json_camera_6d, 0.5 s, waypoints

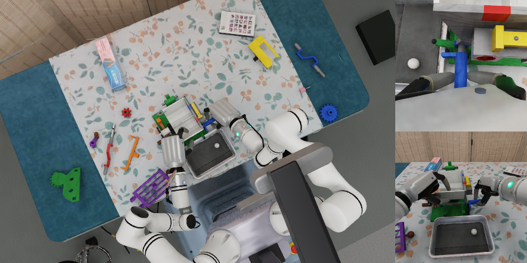R 48 -38 1332, -42 39 82, -56 -82 10, 14, tips -11 77 128, -9 117 134, -17 87 82, -34 86 77, -53 91 74. L -30 18 1268, 52 -44 73, -39 -88 -26, 29, tips -5 69 134, -4 122 141, 7 85 85, 25 87 81, 44 93 78. Camera 1385, 0 -11 -99
{"right": {"position": [0.048, -0.038, 1.332], "rotation": [-0.713, 0.412, -0.567, -0.558, -0.823, 0.104], "gripper": 0.014, "thumb": [-0.011, 0.077, 0.128], "index": [-0.009, 0.117, 0.134], "middle": [-0.017, 0.087, 0.082], "ring": [-0.034, 0.086, 0.077], "little": [-0.053, 0.091, 0.074]}, "left": {"position": [-0.030, 0.018, 1.268], "rotation": [-0.759, 0.156, 0.633, -0.394, -0.883, -0.255], "gripper": 0.029, "thumb": [-0.005, 0.069, 0.134], "index": [-0.004, 0.122, 0.141], "middle": [0.007, 0.085, 0.085], "ring": [0.025, 0.087, 0.081], "little": [0.044, 0.093, 0.078]}}

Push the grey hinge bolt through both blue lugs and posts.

{"right": {"position": [0.042, -0.034, 1.332], "rotation": [-0.731, 0.388, -0.561, -0.528, -0.843, 0.105], "gripper": 0.000, "thumb": [-0.011, 0.077, 0.128], "index": [-0.009, 0.117, 0.134], "middle": [-0.017, 0.087, 0.082], "ring": [-0.034, 0.086, 0.077], "little": [-0.053, 0.091, 0.074]}, "left": {"position": [-0.030, 0.018, 1.267], "rotation": [-0.758, 0.156, 0.634, -0.390, -0.887, -0.247], "gripper": 0.035, "thumb": [-0.005, 0.070, 0.134], "index": [-0.004, 0.121, 0.141], "middle": [0.007, 0.085, 0.085], "ring": [0.025, 0.087, 0.081], "little": [0.044, 0.093, 0.078]}}
